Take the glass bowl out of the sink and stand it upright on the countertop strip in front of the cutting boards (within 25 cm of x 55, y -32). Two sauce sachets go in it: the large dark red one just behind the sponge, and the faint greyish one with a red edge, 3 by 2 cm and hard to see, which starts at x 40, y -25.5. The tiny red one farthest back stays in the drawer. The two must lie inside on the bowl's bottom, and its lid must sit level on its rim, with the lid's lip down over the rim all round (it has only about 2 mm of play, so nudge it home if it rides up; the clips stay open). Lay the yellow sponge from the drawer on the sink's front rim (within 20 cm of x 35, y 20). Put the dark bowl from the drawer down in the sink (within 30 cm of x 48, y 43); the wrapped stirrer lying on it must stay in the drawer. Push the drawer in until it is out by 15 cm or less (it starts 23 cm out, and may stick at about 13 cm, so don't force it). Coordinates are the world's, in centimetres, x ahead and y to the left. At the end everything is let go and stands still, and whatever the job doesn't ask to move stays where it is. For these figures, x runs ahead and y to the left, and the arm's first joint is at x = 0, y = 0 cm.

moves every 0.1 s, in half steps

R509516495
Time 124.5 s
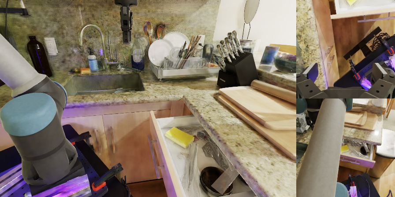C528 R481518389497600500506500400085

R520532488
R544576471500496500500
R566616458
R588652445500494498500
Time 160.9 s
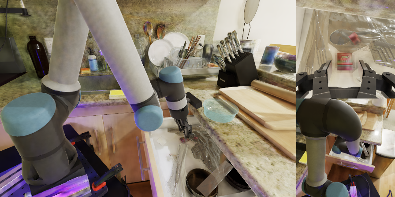C528 R540612377529595509530500405042

R502510500
hold
hold
hold
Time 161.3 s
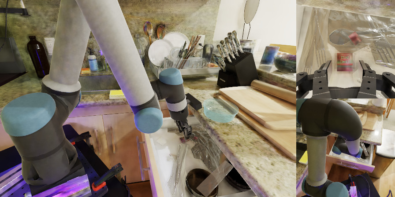C528 R540613377529595510530500405042

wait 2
R502508502
R505518505
R507528505
R509536507
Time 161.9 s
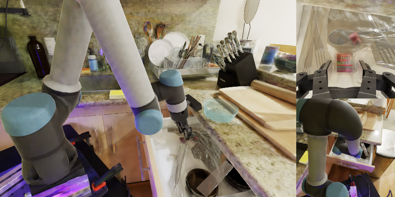C528 R540614377529595510531500405042

R509536507
R507534507
R505524505
R505514505
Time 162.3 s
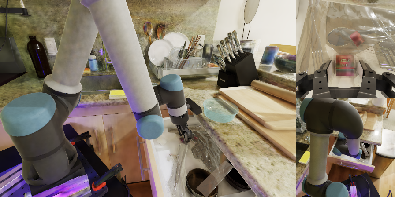C528 R541619378529595510530501405042

R504508502
R504502502
R502500502
hold
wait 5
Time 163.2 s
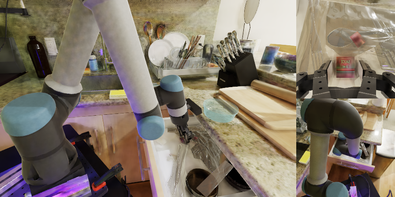C528 R542619378529595510531500405042

hold
R500500500500500500460
R500500500500500500460
R500500500500500500460
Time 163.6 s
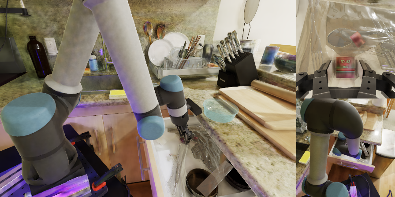C528 R542619378529595510531500405036

hold
R500500500500500500471
R500500500500500500472
R500500500500500500472
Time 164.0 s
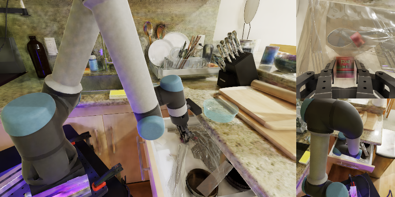C528 R542619378529595510531500405028

R498482500500500500472
R494464499
R488416496
R481374493500502500490
R477336493
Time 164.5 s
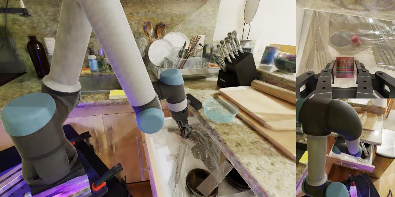C528 R541611378529595510531500405028

R475310491
R491296493500504500490
R509290493
R552306501500506500490
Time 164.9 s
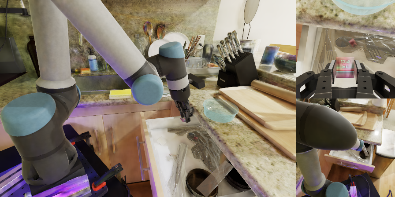C528 R540588378529595509530500405028

R590322506500508500490
R637364514498508500490
R673398520498508500490
R686434524498508500490
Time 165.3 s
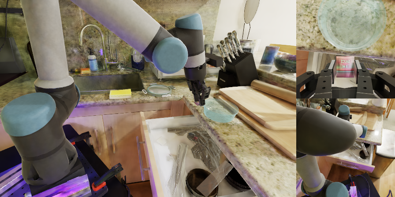C528 R554570379530595508527500404028

R690460527500508500490
R662484523
R633500519
R589516514
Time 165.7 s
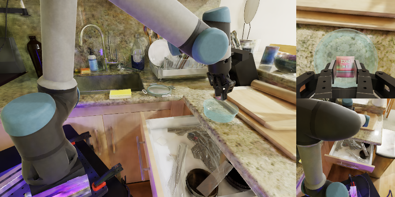C528 R574567382530595507524500403028

R553528509
R529526506
R514518502
R508512501
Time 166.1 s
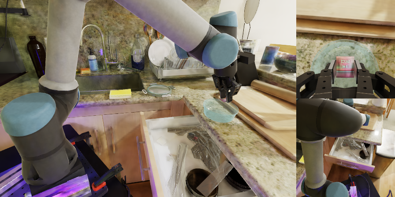C528 R579570382530595507524500403028

R504506501
hold
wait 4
R500514500
R500528500
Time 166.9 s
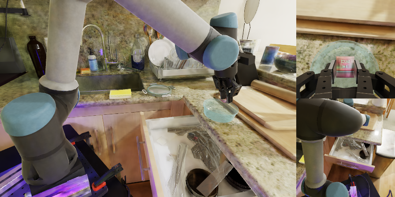C528 R580571382530595507524500403028

R500552502
R498572502
R498578502
R496578501
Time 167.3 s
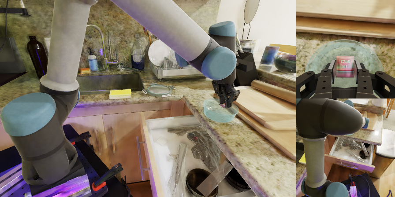C528 R580578383530595507524500403028

R496568501
R496558499
R494540499
R494528499
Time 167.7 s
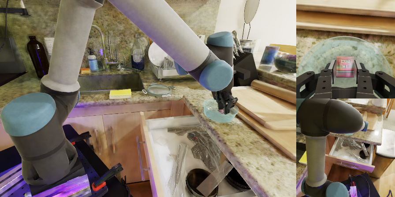C528 R580584383530595507524500403028

R494516499
R496510499
R496508499
R496506499
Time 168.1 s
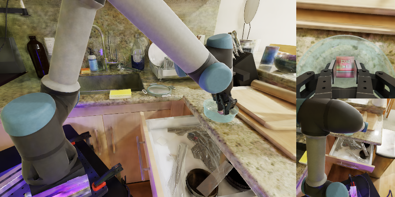C528 R580585383530595507524500403028

R496504499
R496502499
hold
hold
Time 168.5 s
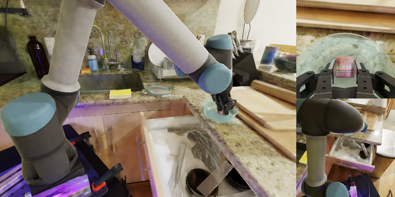C528 R579586383530595507524500403028

hold
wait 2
R500498500500498500514
R502498500500498500511
R502478500500500500511
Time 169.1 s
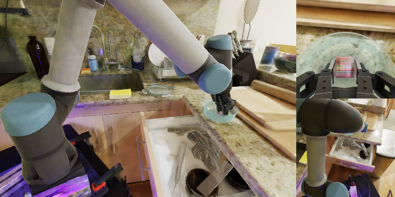C528 R579586383529595507524500403030

R502458500500504502511
R491424495499508504507
R479396489499512506500
R438398466501520510500
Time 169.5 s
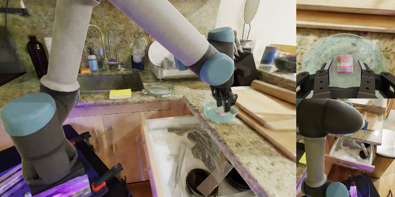C528 R578579382528596506522500402039

R400410447500528516500
R357446423501538520500
R327480405501544524500
R308514396501546526500
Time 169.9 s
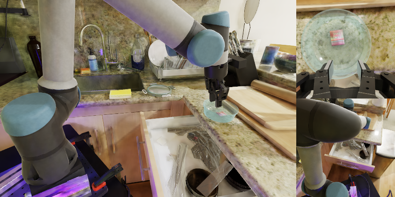C528 R566571376522597504511502401039

R298538391500548528500
R304564394500548528500
R311582399500550528500
R338604414501542524500
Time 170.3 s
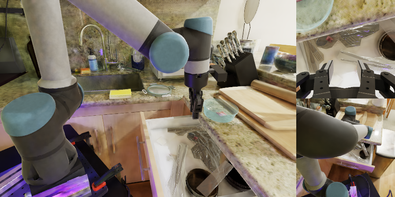C528 R540578362510600501489502401039

R362620428500532518500
R402640447500524514500
R434654463499518510500
R463660477499514508500
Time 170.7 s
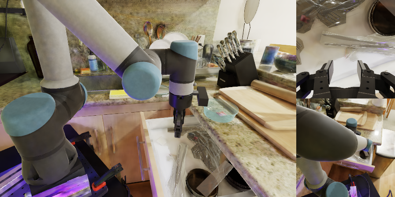C528 R527591356503600500478501402039

R480662485499514506500
R489636493499510506500
R495612495499508504500
R497574496499506504500
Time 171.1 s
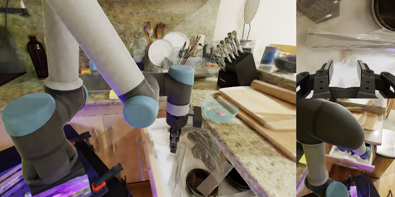C528 R525610354501600500473500404039

R499546496
R499526496
R499514496
R498508498
